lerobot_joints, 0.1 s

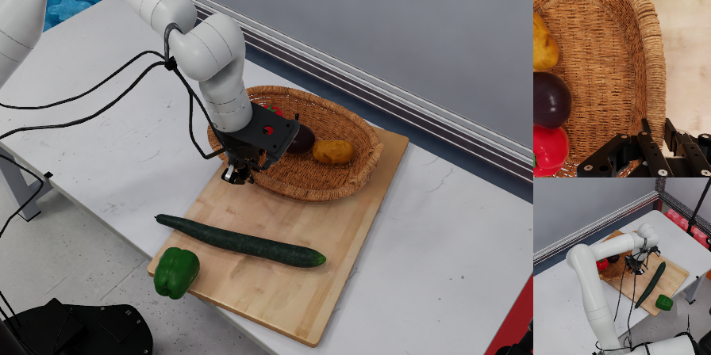R joints -138 -85 339 -89 -67 -85 16, 525 -60 98, 21 14 -97, -82 -51 -25, 22. Camera 214 -774 971, 29 59 -75, 90 -44 0
{"j1.pos": -138.1, "j2.pos": -85.1, "j3.pos": 339.3, "j4.pos": -88.5, "j5.pos": -67.1, "j6.pos": -85.1, "j7.pos": 16.0, "grip.pos": 24}

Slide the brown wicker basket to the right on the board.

{"j1.pos": -138.5, "j2.pos": -87.0, "j3.pos": 339.6, "j4.pos": -86.5, "j5.pos": -66.9, "j6.pos": -85.1, "j7.pos": 15.8, "grip.pos": 0}
